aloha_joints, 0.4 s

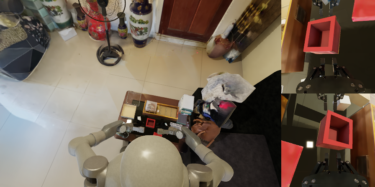R joints 17 42 -63 -74 -9 -14 15, 365 -112 39, 37 68 -63, 88 -4 47, 17. L joints -34 35 88 -72 -3 -9 -10, 367 23 39, 30 -71 -63, -89 4 -46, 16. Camera 69 42 1350, 42 1 -91, 6 -100 1
[-0.594, 0.612, 1.541, -1.251, -0.044, -0.152, -0.179, 0.23, 0.288, 0.738, -1.100, -1.289, -0.153, -0.252, 0.269, 0.24]

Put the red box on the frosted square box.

[-0.648, 0.566, 1.546, -1.141, -0.037, -0.253, -0.253, 0.24, 0.259, 0.739, -1.082, -1.316, -0.133, -0.196, 0.227, 0.24]
